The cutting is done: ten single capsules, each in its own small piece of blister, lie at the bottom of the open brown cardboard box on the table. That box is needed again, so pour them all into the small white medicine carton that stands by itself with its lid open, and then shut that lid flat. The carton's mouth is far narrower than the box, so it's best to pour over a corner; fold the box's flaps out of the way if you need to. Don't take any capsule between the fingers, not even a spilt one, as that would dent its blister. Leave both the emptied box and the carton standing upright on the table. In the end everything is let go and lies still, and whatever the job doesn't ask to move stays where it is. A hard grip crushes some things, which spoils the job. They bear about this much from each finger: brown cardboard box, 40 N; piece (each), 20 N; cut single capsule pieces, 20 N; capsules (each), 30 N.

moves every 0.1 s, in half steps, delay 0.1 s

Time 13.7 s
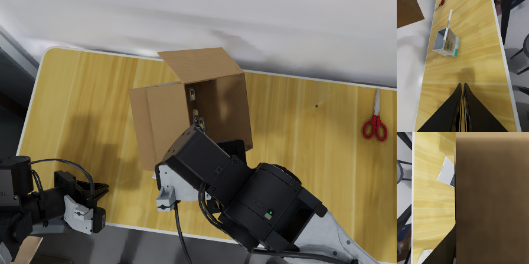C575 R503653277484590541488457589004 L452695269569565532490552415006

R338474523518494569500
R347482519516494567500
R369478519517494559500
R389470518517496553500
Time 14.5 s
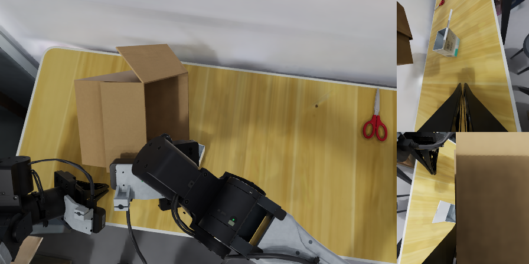C575 R482657279459579546500450587004 L452695269569565532490552415006

R452458507511498525500
R454460505511496525500
R458460506511496523500
R467466508509498519500
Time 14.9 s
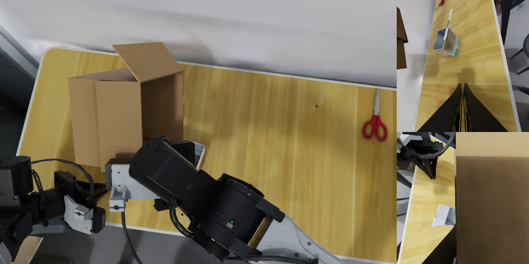C575 R479655279455576546501449586004 L452695269569565532490552415006

R477474511507500514500
R487480509505500510500
R492486506504500506500
R498492504
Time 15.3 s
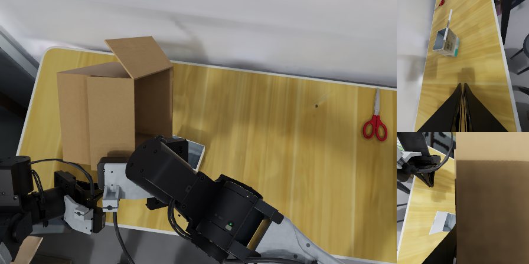C575 R476653280450572548504447584004 L452695269569565532490552415006

R502496502
R502496500
hold
hold
R502496500
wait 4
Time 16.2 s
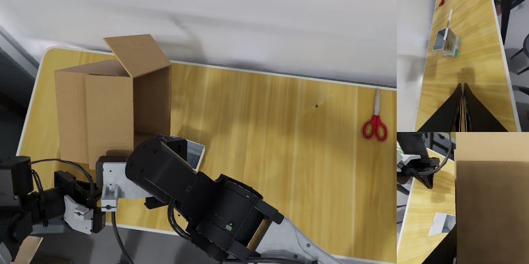C575 R476652280449571548505446584004 L452695269569565532490552415006

hold
R504502498
R504502498
R504502500
R502502500
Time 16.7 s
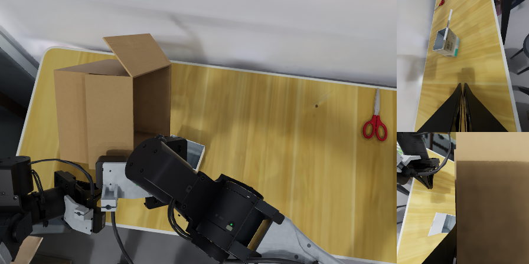C575 R476652280450572548504446584004 L452695269569565532490552415006

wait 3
R498506502502500504500
R496510504504500508500
R494526504505500518500
R496534504509498527500
